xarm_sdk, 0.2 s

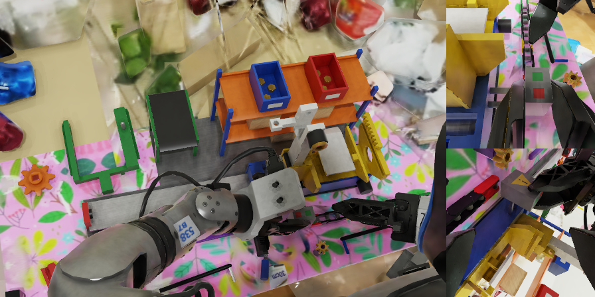R 183 -98 69, 50 75 -44, -9 55 83, 80. L 197 -39 52, -9 -88 -47, -100 9 1, 20. Camera 20 194 715, 40 -21 -89, -28 -95 10
right.set_servo_cartesian([182.9, -97.9, 69.5, 117.7, 19.8, 156.2])
right.set_gripper_position(831)
left.set_servo_cartesian([196.7, -39.3, 51.6, 178.4, -62.0, -93.8])
left.set_gripper_position(203)

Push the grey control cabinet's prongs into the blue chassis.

right.set_servo_cartesian([182.9, -97.6, 69.6, 117.6, 19.7, 156.2])
right.set_gripper_position(837)
left.set_servo_cartesian([200.0, -41.3, 50.7, 179.3, -61.4, -93.1])
left.set_gripper_position(82)
